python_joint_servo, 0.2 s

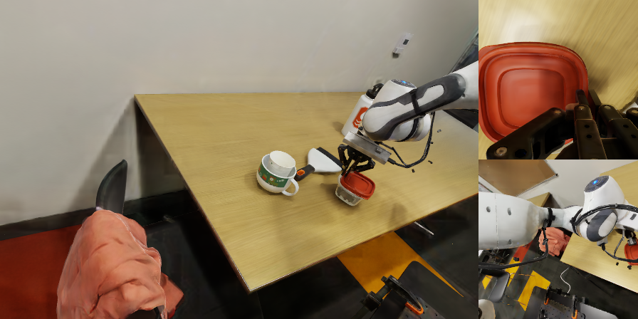R joints -40 33 4 -113 -9 149 46, 500 -361 107, 1 -4 -100, 97 24 0, 6. Camera 278 624 683, 45 -68 -58, -67 -68 28
arm.servo_j([-0.694, 0.576, 0.070, -1.976, -0.153, 2.605, 0.800])
arm.gripper.move(0.006)

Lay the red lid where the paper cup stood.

arm.servo_j([-0.724, 0.399, 0.142, -2.172, -0.173, 2.630, 0.635])
arm.gripper.move(0.000)
